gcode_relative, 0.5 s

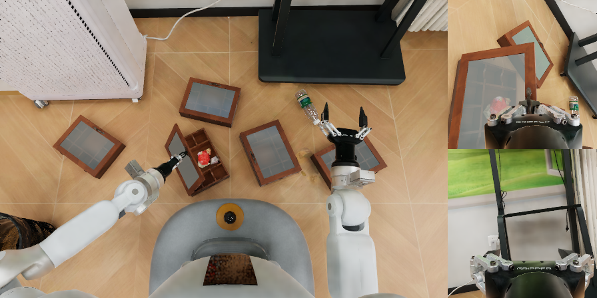R 496 -336 514, 99 -11 2, -11 -99 -13, 101. L 442 171 222, 64 -41 -66, 33 -63 70, 8. Camera 159 -2 1215, 29 2 -96, -1 -100 -2

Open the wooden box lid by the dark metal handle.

T2 G91 G1 X-28.4 Y53.5 Z12.0 A-18.1 B-9.4 C1.5 S0.0
